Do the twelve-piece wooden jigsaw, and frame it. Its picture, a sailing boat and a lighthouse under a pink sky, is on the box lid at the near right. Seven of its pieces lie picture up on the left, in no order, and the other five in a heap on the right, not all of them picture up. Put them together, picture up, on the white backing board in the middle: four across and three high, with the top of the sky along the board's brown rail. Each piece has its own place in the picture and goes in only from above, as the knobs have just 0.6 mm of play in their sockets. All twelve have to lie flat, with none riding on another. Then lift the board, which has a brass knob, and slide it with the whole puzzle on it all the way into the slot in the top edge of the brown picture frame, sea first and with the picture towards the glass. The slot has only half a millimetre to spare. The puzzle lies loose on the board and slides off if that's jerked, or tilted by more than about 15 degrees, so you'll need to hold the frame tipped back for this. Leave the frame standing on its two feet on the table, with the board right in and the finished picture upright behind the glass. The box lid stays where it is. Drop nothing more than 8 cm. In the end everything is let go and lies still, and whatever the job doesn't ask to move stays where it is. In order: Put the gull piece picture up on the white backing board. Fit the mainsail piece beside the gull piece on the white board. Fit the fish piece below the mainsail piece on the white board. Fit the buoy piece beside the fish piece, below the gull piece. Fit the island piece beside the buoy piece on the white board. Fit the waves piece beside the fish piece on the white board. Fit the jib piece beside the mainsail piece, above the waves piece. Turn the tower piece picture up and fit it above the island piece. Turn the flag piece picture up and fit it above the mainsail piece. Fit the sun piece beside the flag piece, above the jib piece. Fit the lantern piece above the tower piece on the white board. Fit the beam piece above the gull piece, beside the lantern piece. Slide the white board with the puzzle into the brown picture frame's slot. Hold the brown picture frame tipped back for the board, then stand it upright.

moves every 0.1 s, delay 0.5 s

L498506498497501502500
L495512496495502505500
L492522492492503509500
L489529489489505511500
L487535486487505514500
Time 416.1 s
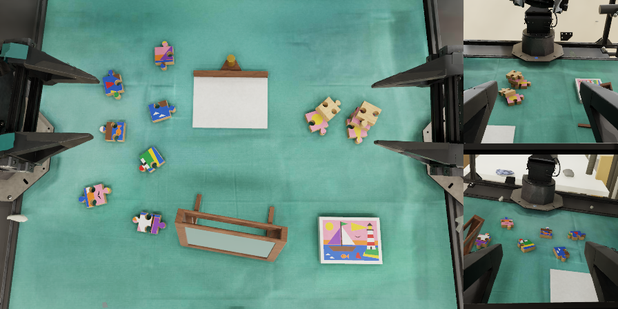C579 R546600283400504500499484599064 L462596283600499499499496400064

L486538486487505516500
L491526491492503511500
L490525491492503512500
L488530489490503514500
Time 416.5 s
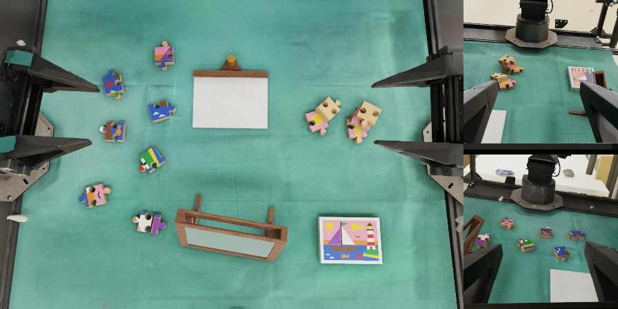C579 R547600283400504500499484599064 L459602281600507496497486401064

L491524490492502511500
L491526490493502513500
L489531489493501516500
L491524491495501513500
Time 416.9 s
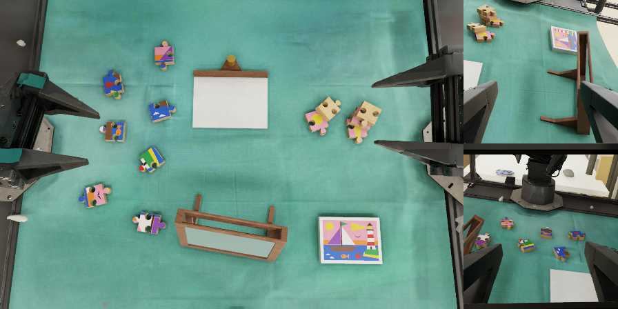C579 R547600283400504500499484599064 L455613278597522491497473404064

L490526491497501515500
L489531489498501518500
L487536488500501522500
L487536487502501522500
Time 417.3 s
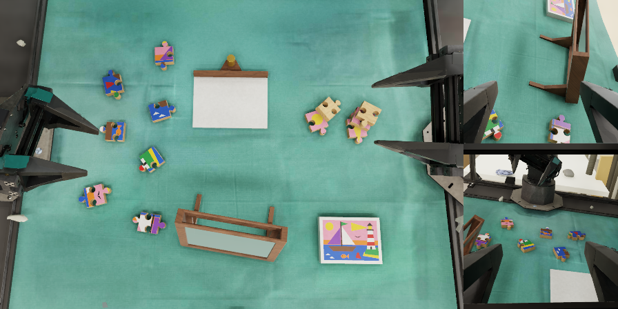C579 R547600283400504500499484599064 L451623274592537485501461408064

L488532488506501522500
L489528489508502521500
L491526490510502520500
L492525491511501519500
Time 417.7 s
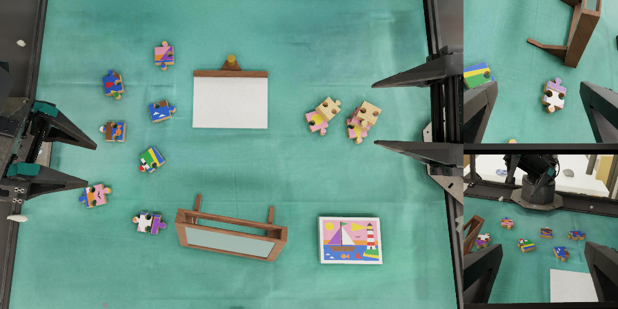C579 R547600283400504500499484599064 L447634271582555483510456411064

L496515493508501512500
L496512494508501509500
L497512495509500509500
L496513493510502509500
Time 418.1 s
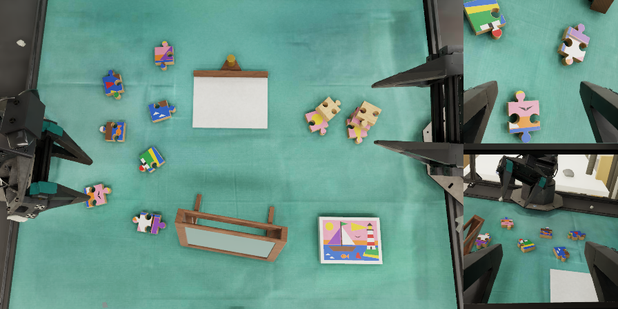C579 R547600283400504500499484599064 L442646267563576487522466408064

L499507495507502506500
L500505496506501504500
L500505497506500503500
L499506496506502503500
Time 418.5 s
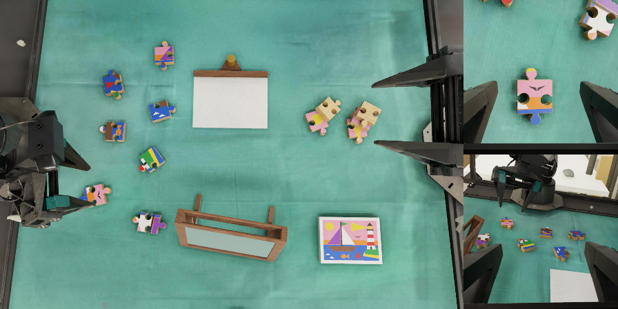C579 R547600283400504500499484599064 L439652265551586495527479406064

L499505496506502503500
L499504496506501503500
L499504496506501503500
L500504497505501503500
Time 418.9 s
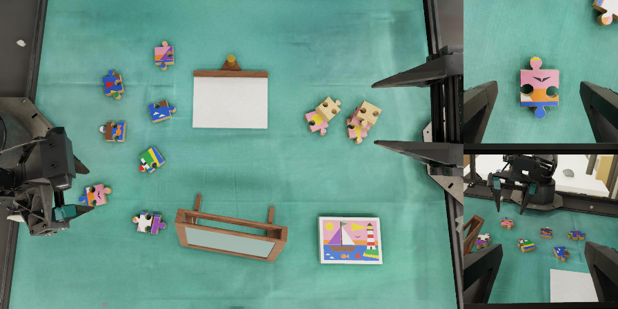C579 R547600283400504500499484599064 L438656264544590503528489404064

L502501498
L502499498
L502498498
L502497498
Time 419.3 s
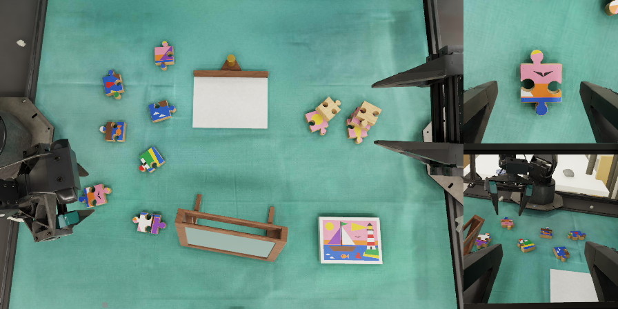C579 R547600283400504500499484599064 L436659263540591508527497404064

L502497499
L502498499
L502498498
L501498499
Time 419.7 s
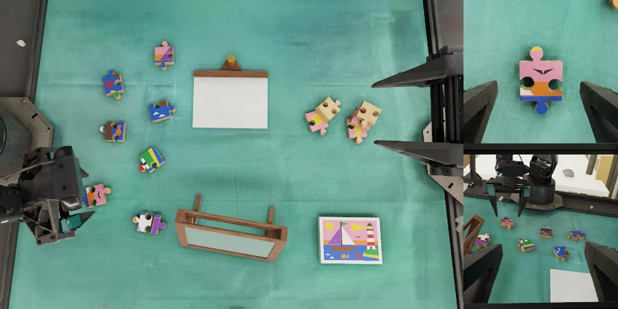C579 R547600283400504500499484599064 L436659263538592510526500403064

hold
hold
hold
hold
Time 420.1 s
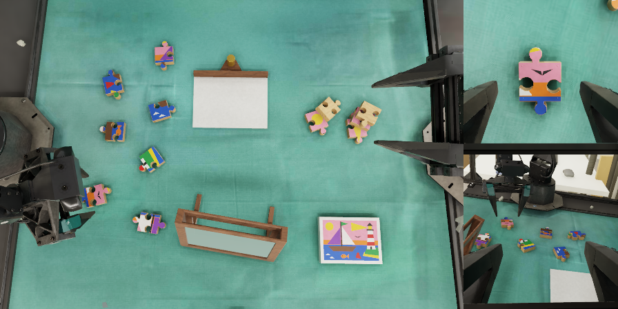C579 R547600283400504500499484599064 L437659263538592510526500404064

L498505499
L497509499
L495511499
L493513502
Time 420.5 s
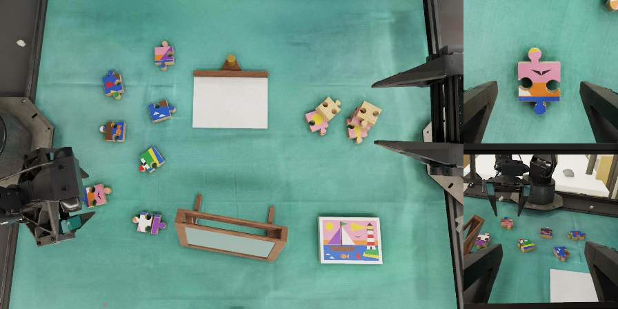C579 R547600283400504500499484599064 L437659263538592511526500403064

L494510503
L495509504
L496510504
L496512504
L496511504
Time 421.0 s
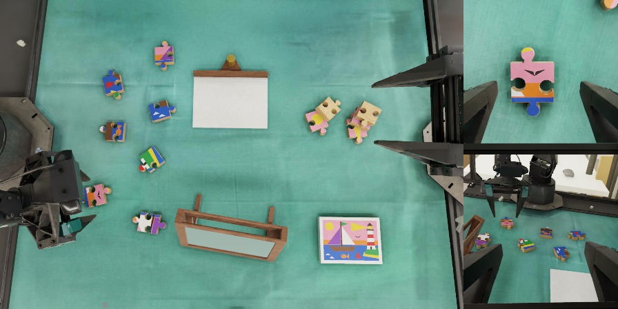C579 R547600283400504500499484599064 L436661261540591509526499404064

L496508504
L495505505
L496504504
L496504504
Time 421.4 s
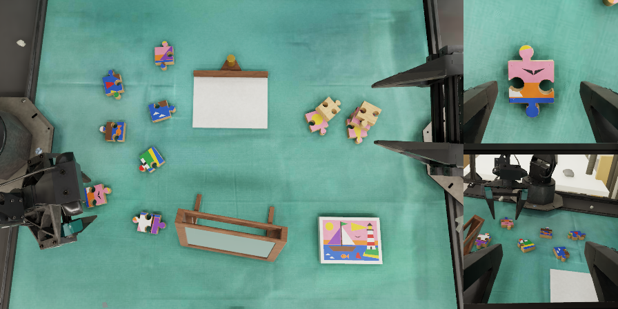C579 R547600283400504500499484599064 L436663261540591509526499403064

L496503504
L496503503
L498502502
hold
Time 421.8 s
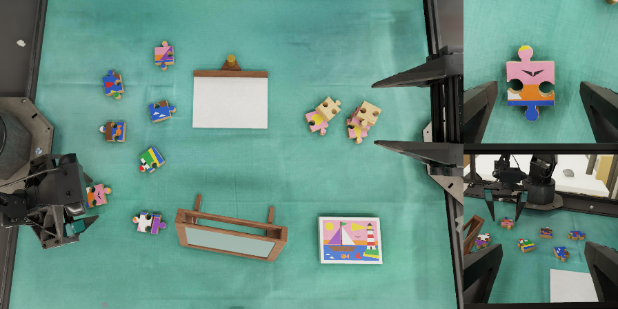C579 R547600283400504500499484599064 L436664261539591510526499403064

hold
hold
hold
L500500501499500499463
L499500501500499500463
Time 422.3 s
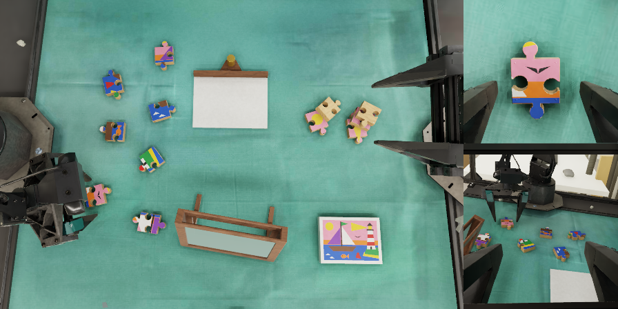C579 R547600283400504500499484599064 L435665262539592510526500403064

L500500500500499500477
L500499499499500500491
L501499499499500500491
L501500500500500500491
L502498499499500499490
L503495498498500498490
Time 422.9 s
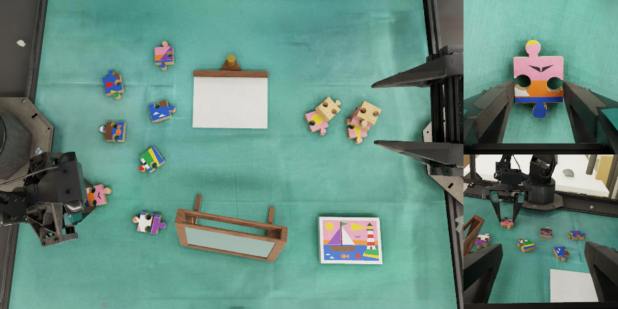C579 R547600283400504500499484599064 L435665262539592510526500403037

L502489498
L502484499
L509480503499496500490
L517478507498492501490
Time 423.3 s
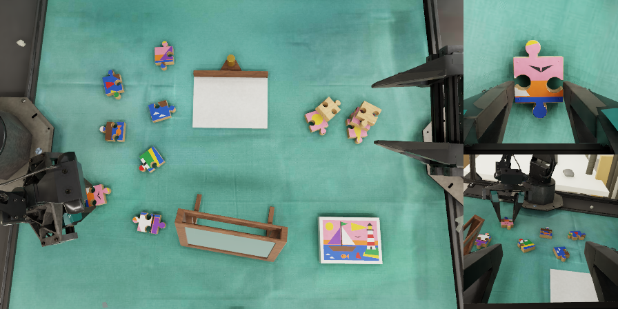C579 R547600283400504500499484599064 L435665262539592510526500403037

L528484514497486501490
L535491517497483502490
L532495515498485501490
L533497515498485501490
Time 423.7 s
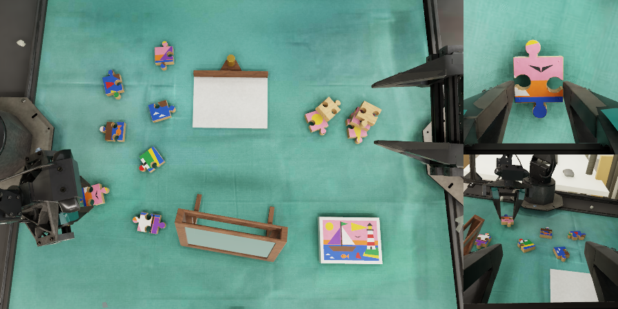C579 R547600283400504500499484599064 L435661262539592509526499403037

L536497516498485501490
L534497516498486501490
L535496517498485500490
L536496518498484500490
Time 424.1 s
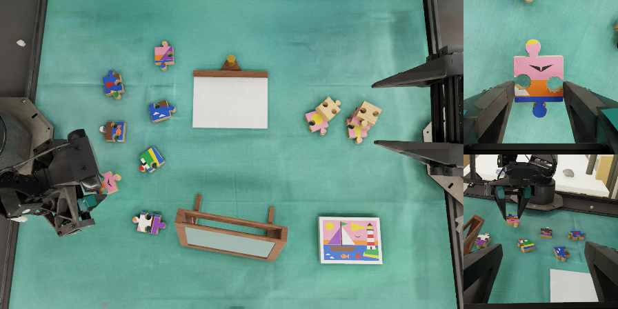C579 R547600283400504500499484599064 L445658269534593515544498410037

L533496516499486500490
L534495517499485500490
L537495518499484500490
L534495517499485499490
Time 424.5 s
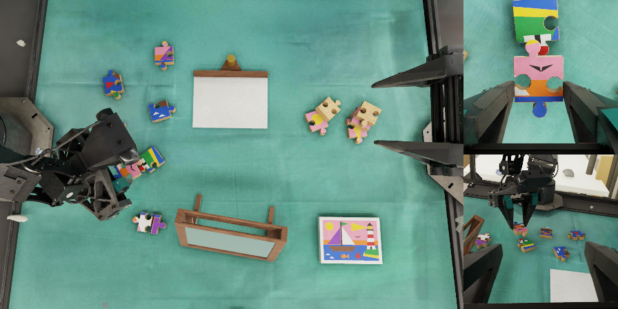C579 R547600283400504500499484599064 L455658274528594519559498419037

L534495518500485499490
L536495519501484499490
L534495517500485498490
L535494519501485498490
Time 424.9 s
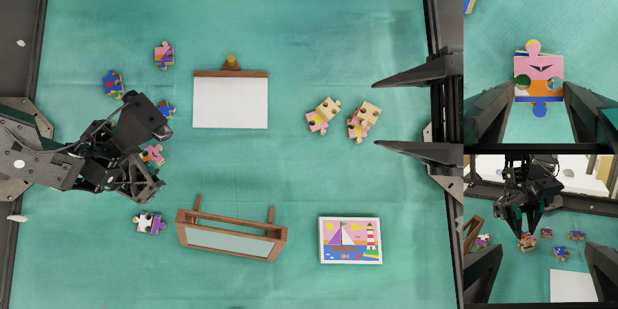C579 R547600283400504500499484599064 L466658280522595523573500431037

L537493520501484498490
L533493518501486498490
L534493519501485498490
L537493521502483497490
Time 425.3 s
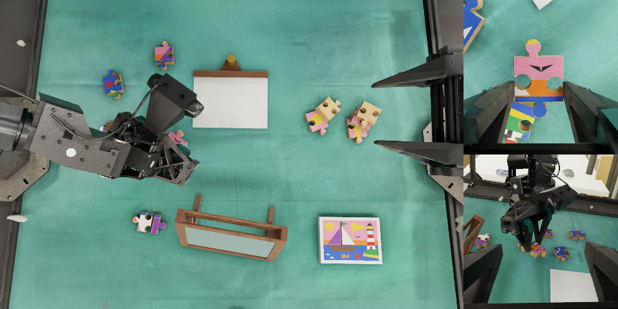C579 R547600283400504500499484599064 L476658287516595527584501446037

L534491519502485497490
L534491520502485497490
L535491520503485497490
L533490519503486496490
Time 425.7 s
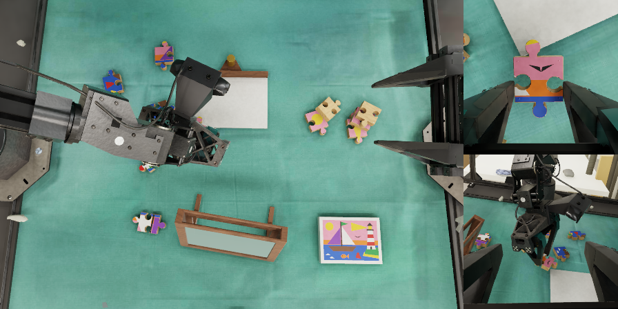C579 R547600283400504500499484599064 L487659292510594531593502462037

L529491518503488496490
L524492517502490497490
L520491515502491496490
L517491514502492496490
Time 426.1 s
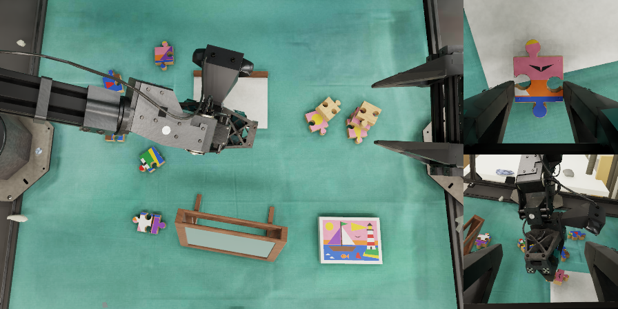C579 R547600283400504500499484599064 L497659299504593535598503481037

L514490511502495496490
L509492508501498497490
L506493508501499497490
L504494508501499497490
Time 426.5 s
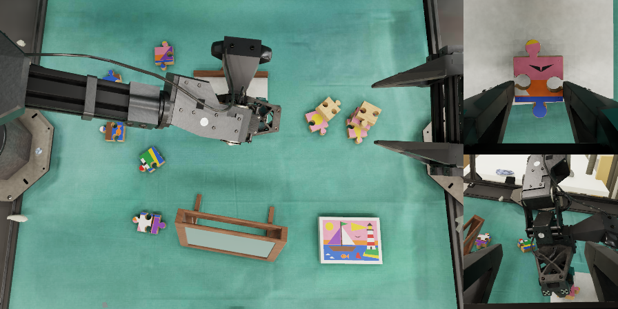C579 R547600283400504500499484599064 L504660304500593538600503494037

L504494509501499496490
L502496508501500497490
L501495506
L502493505
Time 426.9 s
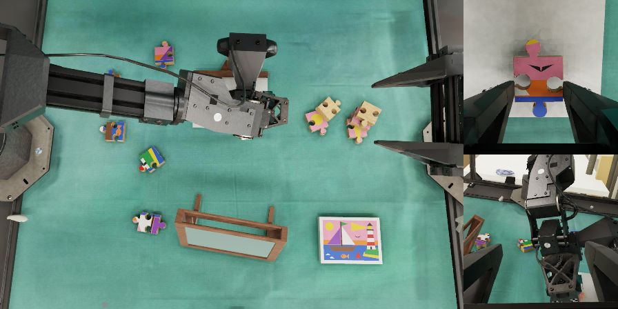C579 R547600283400504500499484599064 L506661306498592539600503499037

L502492504
L502491504
L502491504
L502491504
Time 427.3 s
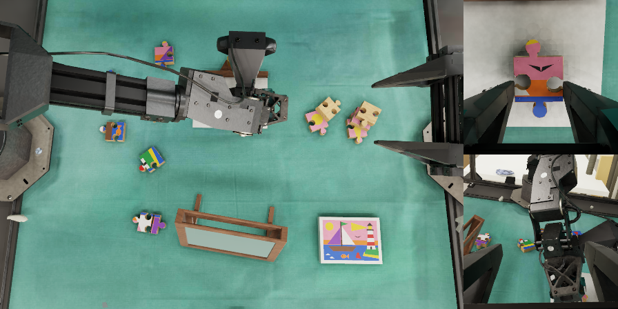C579 R547600283400504500499484599064 L506663307499592539600502499037

L502491503
L502492502
L502492500
L501495500
L501497500
hold
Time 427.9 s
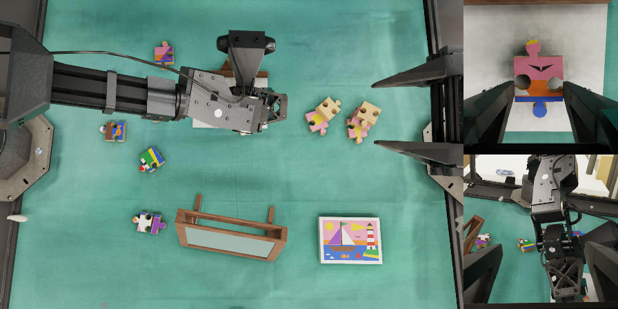C579 R547600283400504500499484599064 L506663308499592540600502499037

hold
hold
L500501498
L500503495
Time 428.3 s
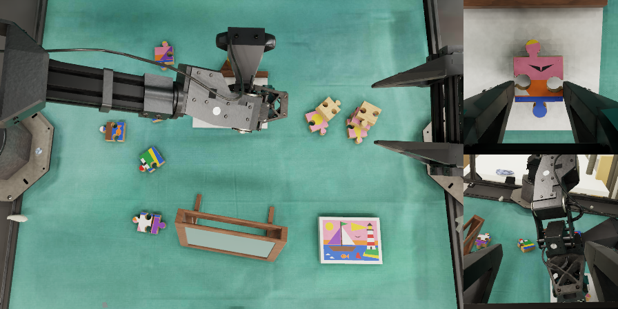C579 R547600283400504500499484599064 L507661308500592540600500499037

L500503495
L500503496
L500503497
L500502497
L499504498
L499505499
L498505500
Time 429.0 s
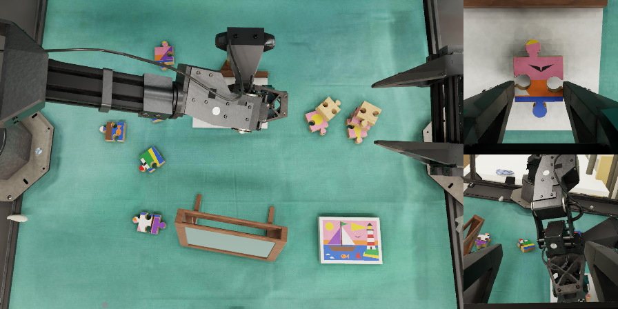C579 R547600283400504500499484599064 L507661308500592540600500499037

L498505500
L498505501
L499503501
L499504502
L498504502
L499504501
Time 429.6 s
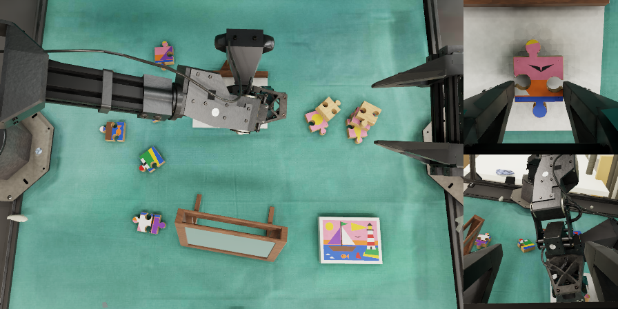C579 R547600283400504500499484599064 L506662308501592540600500499037

L499504501
L499503502
L499504501
L499503501
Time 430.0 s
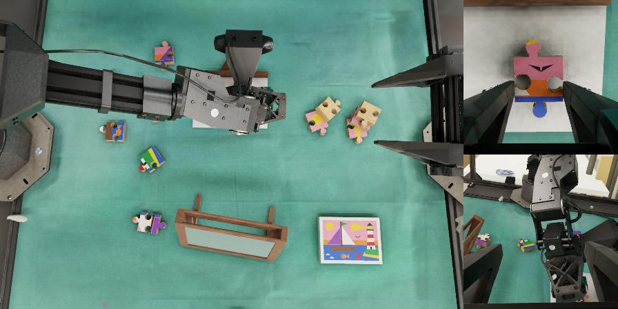C579 R547600283400504500499484599064 L506663308501592540600500499037

L499503501
L499503501
L499503501
L499503501
L499503501
L499502501
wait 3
L500502500
L500503499
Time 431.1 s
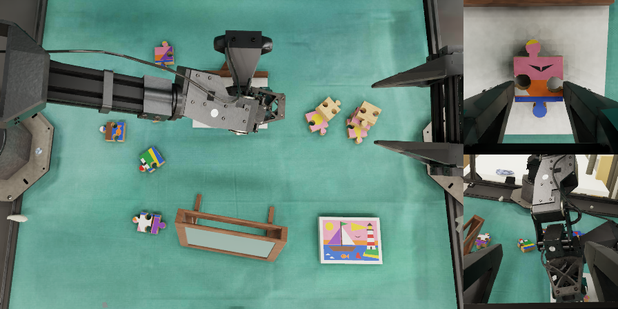C579 R547600283400504500499484599064 L506664308501592540600500499037

L500503499
L499503499
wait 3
L499501499
hold
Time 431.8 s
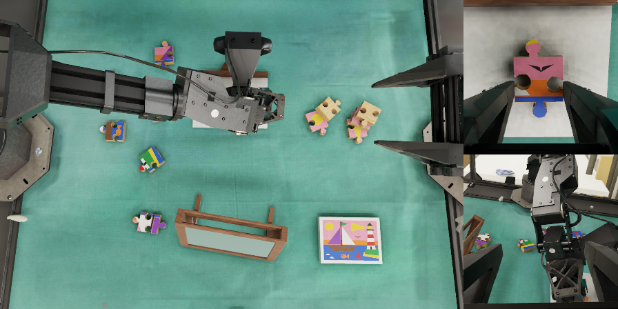C579 R547600283400504500499484599064 L506665308501592540600500499037

hold
hold
hold
L499501499
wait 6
L500501499499500500514
L499501500499500500506
hold
hold
hold
hold
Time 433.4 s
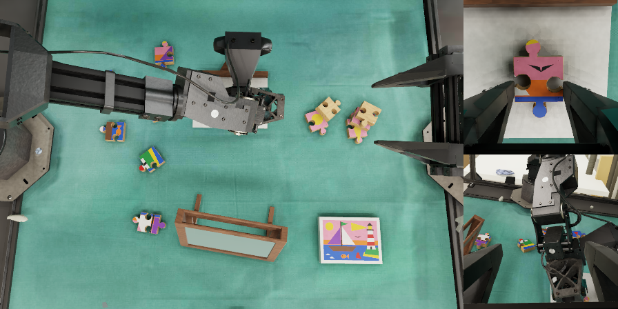C579 R547600283400504500499484599064 L506665308501592540600500499040

hold
L502494500500501498500
L504488499501501497500
L503483499
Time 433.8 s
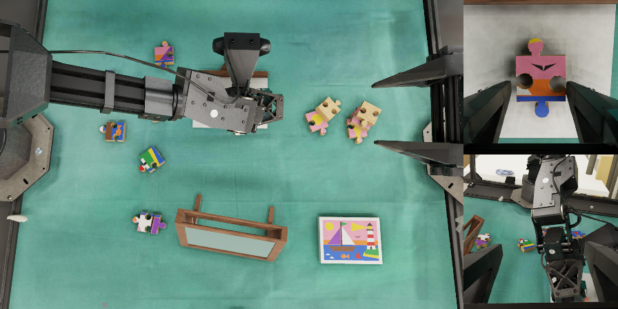C579 R547600283400504500499484599064 L505665308500592539600500499042

L502477499
L496474494499506499500
L492472489498511500500
L486473483497516501504
L482475479496519501500
L480477476496521500505
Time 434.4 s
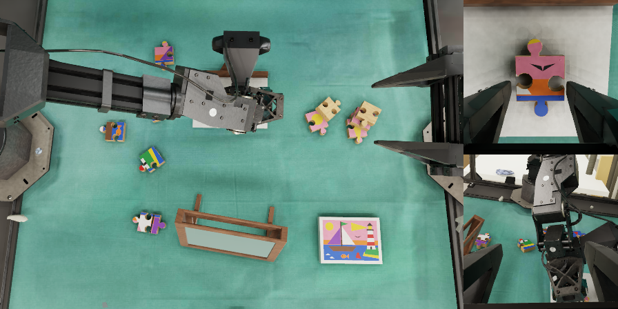C579 R547600283400504500499484599064 L505663308501592539600499499042

L481478475496521500500
L480479476496521500500
L480480476496521500500
L480482475497521499500
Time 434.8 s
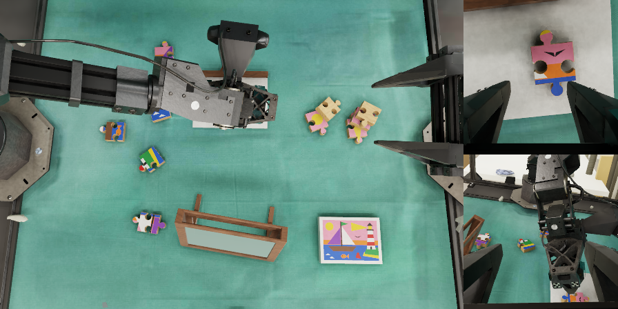C579 R547600283400504500499484599064 L500655305505593536598502482045

L480484475497521499500
L481487474497522499500
L481490474498522499500
L482494473498522499500
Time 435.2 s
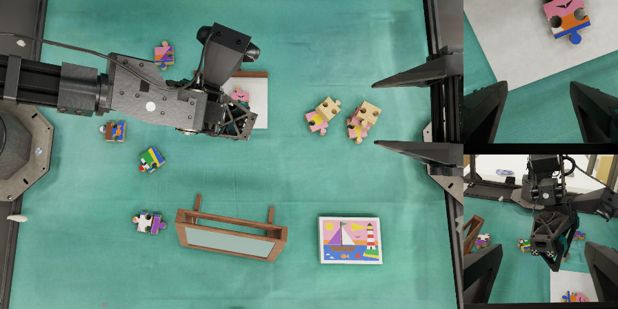C579 R547600283400504500499484599064 L493648298512595529590502456048

L482497471498521499500
L482500469498521498500
L481503468499522498500
L481507466499522498500
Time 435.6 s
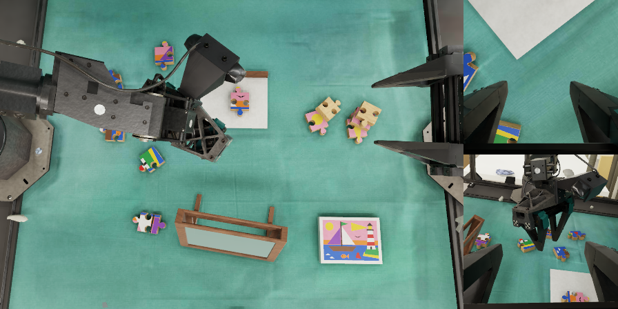C579 R547600283400504500499484599064 L485644290518596522575501434048

L482510465499522498500
L483513464499522497500
L483516464500522496500
L484518464500522496500
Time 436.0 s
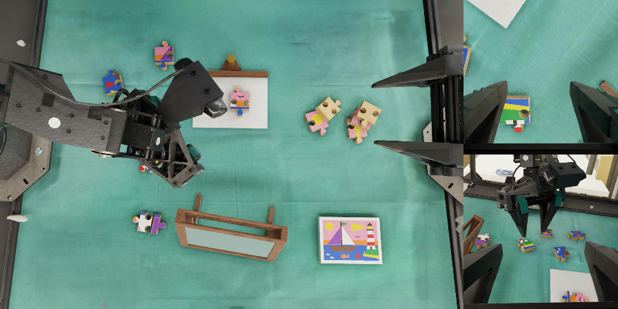C579 R547600283400504500499484599064 L479643281524596515555499416048

L484519464501522496500
L485518467501520496500
L487515471501518496500
L489513477501515497500
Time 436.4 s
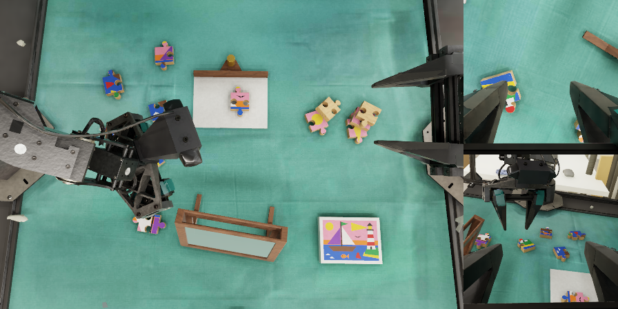C579 R547600283400504500499484599064 L472647270530595507530497405048

L493509485501509498500
L494508487500507499500
L495508487500507499500
L494508487500507499500
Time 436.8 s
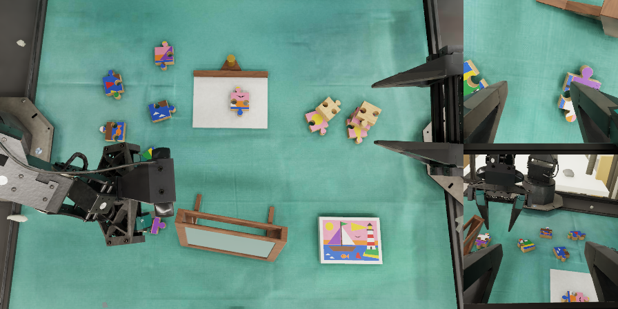C579 R547600283400504500499484599064 L467653259535594500506498400048

L494509488501507499500
L494509490501506500500
L495508491501505500500
L495509491501505500500
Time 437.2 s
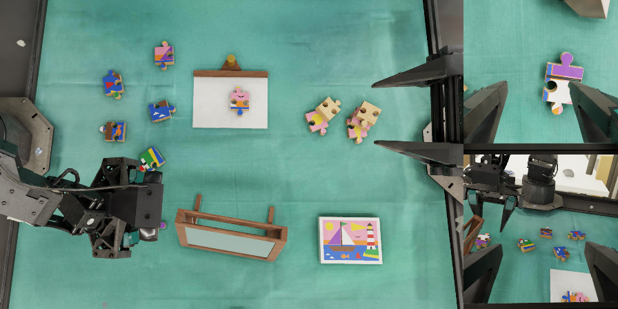C579 R547600283400504500499484599064 L465655255538592497496498400048

L495509490500505500500
L495508492500503501500
L497506495
L498505497
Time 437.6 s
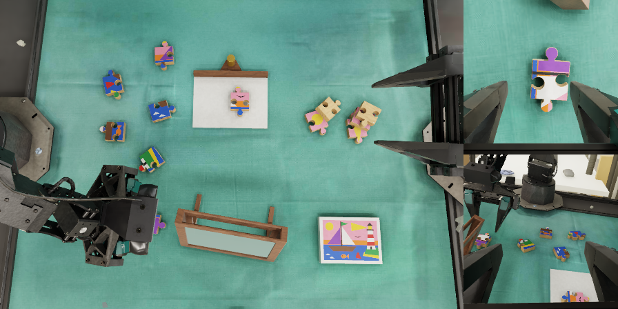C579 R547600283400504500499484599064 L464656252539592495489499401048

L498505497
L498505497
L498505497
L499503498
